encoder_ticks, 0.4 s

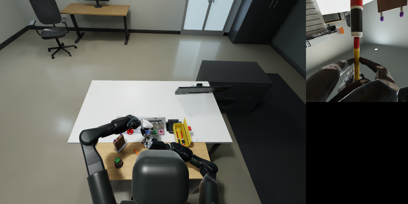R joints -49 -28 53 1 -109 5 -37, 434 78 217, 74 67 2, -66 72 22, 9, tips 5 103 174, 7 133 189, -8 97 125, -27 96 127, -46 98 126. L joints -106 45 -93 2 -27 8 -34, 430 62 257, -51 -21 -83, 66 -72 -22, 15, tips 36 101 156, 39 142 165, 38 104 106, 57 107 99, 74 111 95. Camera -47 37 1144, 66 0 -75, 3 -100 3
1492,1732,2653,2055,809,2109,1622,9,5,103,174,7,133,189,-8,97,125,-27,96,127,-46,98,126,846,2559,989,2067,1737,2139,1661,15,36,101,156,39,142,165,38,104,106,57,107,99,74,111,95

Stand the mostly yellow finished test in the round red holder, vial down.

1493,1731,2652,2055,809,2110,1623,3,5,103,174,7,133,189,-8,97,125,-27,96,127,-46,98,126,847,2560,989,2067,1736,2139,1664,0,36,103,155,39,139,164,38,104,105,57,107,99,74,111,95
